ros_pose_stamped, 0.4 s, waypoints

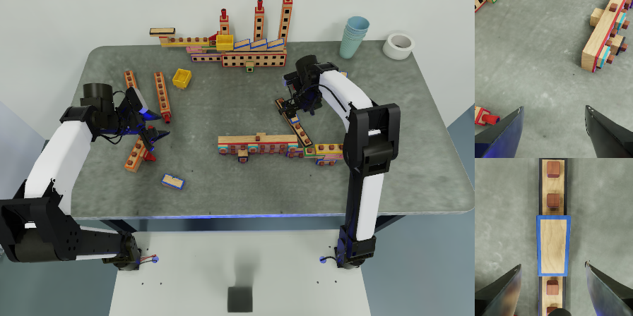R 460 -201 63, 23 10 -97, 40 -92 0, 54. L 334 212 179, 43 -59 -69, -86 -49 -12, 53. Camera -125 -9 823, 48 1 -88, -1 -100 -1
right_pose: {position: {x: 0.4597, y: -0.2010, z: 0.0633}, orientation: {x: -0.971, y: -0.201, z: -0.125, w: 0.026}}
right_gripper: {position: 0.0535}
left_pose: {position: {x: 0.3337, y: 0.2121, z: 0.1791}, orientation: {x: 0.781, y: -0.482, z: 0.366, w: 0.151}}
left_gripper: {position: 0.0534}

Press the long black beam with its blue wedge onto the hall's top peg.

right_pose: {position: {x: 0.4689, y: -0.1967, z: 0.0268}, orientation: {x: -0.971, y: -0.201, z: -0.128, w: 0.026}}
right_gripper: {position: 0.0544}
left_pose: {position: {x: 0.3337, y: 0.2121, z: 0.1791}, orientation: {x: 0.782, y: -0.482, z: 0.366, w: 0.151}}
left_gripper: {position: 0.0536}
